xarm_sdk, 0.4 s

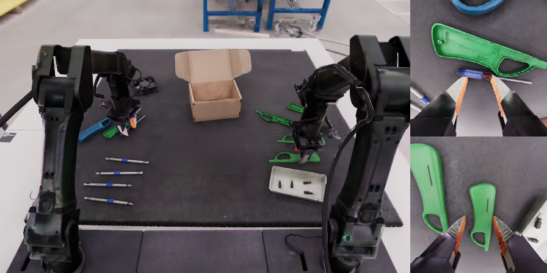R 339 -301 19, 1 0 -100, -100 0 -1, 51. L 462 254 21, -1 -1 -100, 93 -37 -1, 41. Camera -220 -7 623, 73 0 -69, 0 -100 -1
right.set_servo_cartesian([339.0, -300.6, 18.7, -179.7, 0.0, -90.1])
right.set_gripper_position(477)
left.set_servo_cartesian([462.5, 254.2, 20.7, -179.7, 0.7, 68.3])
left.set_gripper_position(390)

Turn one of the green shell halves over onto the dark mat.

right.set_servo_cartesian([331.2, -300.2, 7.6, -180.8, 0.0, -90.7])
right.set_gripper_position(471)
left.set_servo_cartesian([461.0, 254.1, 18.9, -179.2, 0.7, 68.4])
left.set_gripper_position(389)
